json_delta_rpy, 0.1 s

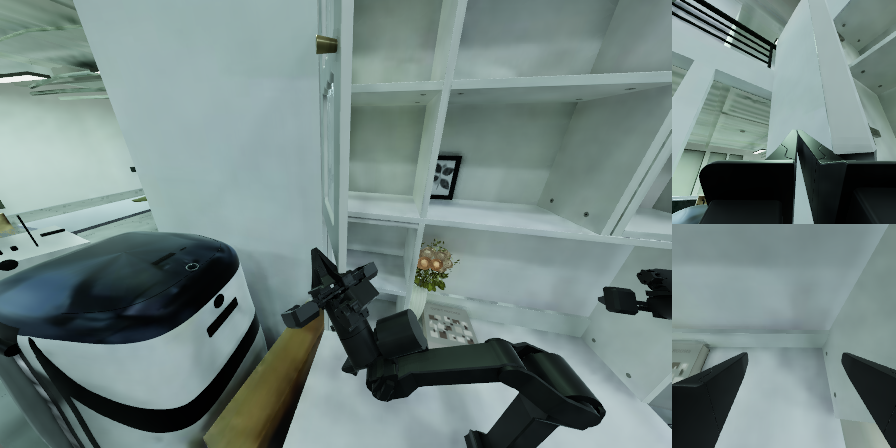R 354 -180 304, 79 1 -61, 1 -100 0, 86. L 48 593 519, 36 57 74, 83 -55 2, 0. Camera -260 478 718, 89 23 -39, 25 -97 1

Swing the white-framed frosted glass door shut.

{"left": {"position": {"x": 2.3, "y": -6.0, "z": 0.2}, "rotation": {"roll": -0.4, "pitch": 0.1, "yaw": 0.2}}}
